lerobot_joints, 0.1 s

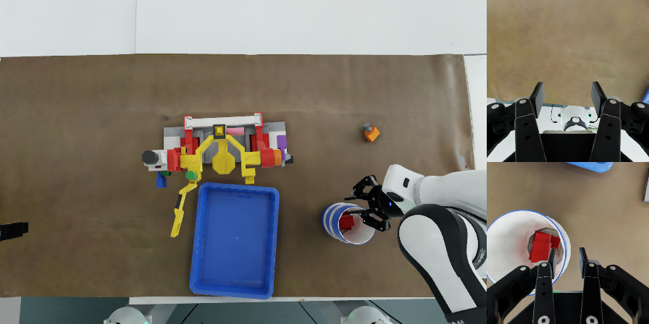R joints -13 -15 16 -139 31 117 -115, 425 -290 135, -11 39 -91, 98 22 -2, 33. L joints -38 -37 31 -125 19 92 -14, 388 484 308, 0 1 -100, 9 -100 -1, 58. Camera 459 2 858, 12 0 -99, -1 -100 0
{"right_j1.pos": -13.3, "right_j2.pos": -14.6, "right_j3.pos": 15.8, "right_j4.pos": -138.8, "right_j5.pos": 30.9, "right_j6.pos": 117.3, "right_j7.pos": -114.9, "right_grip.pos": 38, "left_j1.pos": -38.2, "left_j2.pos": -37.4, "left_j3.pos": 31.5, "left_j4.pos": -124.8, "left_j5.pos": 19.1, "left_j6.pos": 92.4, "left_j7.pos": -14.0, "left_grip.pos": 67}

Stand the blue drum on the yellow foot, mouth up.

{"right_j1.pos": -12.7, "right_j2.pos": -15.5, "right_j3.pos": 15.8, "right_j4.pos": -140.7, "right_j5.pos": 33.6, "right_j6.pos": 119.2, "right_j7.pos": -115.6, "right_grip.pos": 38, "left_j1.pos": -38.2, "left_j2.pos": -37.4, "left_j3.pos": 31.5, "left_j4.pos": -124.8, "left_j5.pos": 19.1, "left_j6.pos": 92.4, "left_j7.pos": -14.0, "left_grip.pos": 67}
